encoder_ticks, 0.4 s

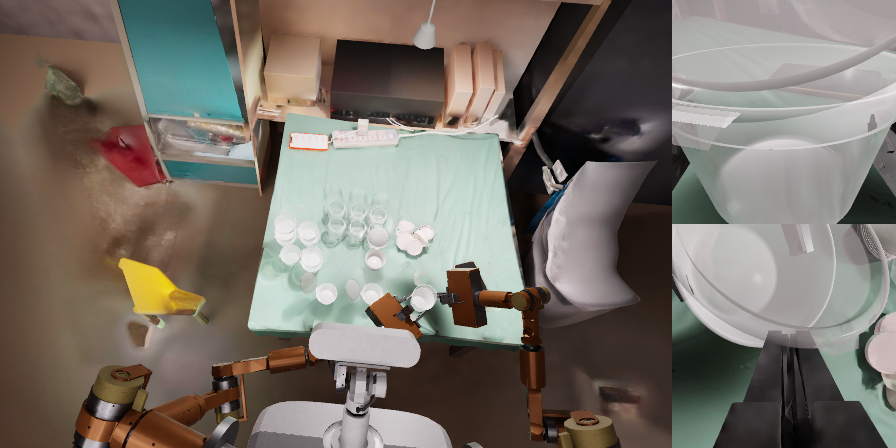R joints 153 -69 -79 -100 47 95 -92, 438 -250 154, 24 53 -81, 88 24 42, 0. L joints 17 101 -30 -62 -126 -30 108, 419 -197 110, 67 -70 -24, -73 -68 -5, 58. Camera 26 39 1441, 43 3 -90, 10 -100 2
3785,1260,1145,906,2585,3132,1005,0,2243,3196,1702,1342,610,1711,3281,58

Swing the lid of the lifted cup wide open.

3785,1240,1213,958,2707,3159,1005,0,2241,3196,1703,1338,604,1713,3286,51
